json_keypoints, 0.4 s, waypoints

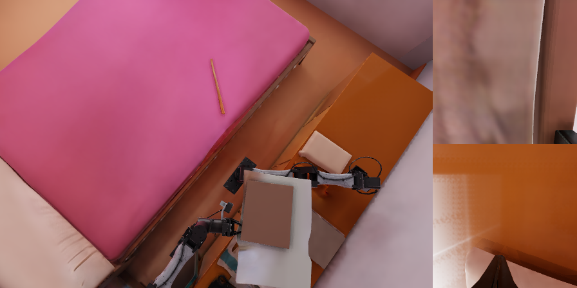R -481 -632 395, -14 -56 -81, -2 82 -57, 0. L -129 -38 702, -81 -58 10, 12 1 99, 52. Camera 56 -87 1728, 12 -15 -98, -79 -62 0
{"right": {"points": [-464.9, -564.2, 492.7, -481.2, -640.2, 400.7, -481.5, -623.7, 389.3]}, "left": {"points": [-31.6, 31.0, 689.8, -124.9, -37.8, 737.5, -133.2, -38.3, 665.8]}}

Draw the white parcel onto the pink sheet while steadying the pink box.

{"right": {"points": [-464.9, -564.2, 492.6, -481.4, -640.0, 400.6, -481.7, -623.5, 389.2]}, "left": {"points": [64.9, 18.4, 670.2, 1.1, -81.0, 697.2, -1.0, -83.0, 663.6]}}
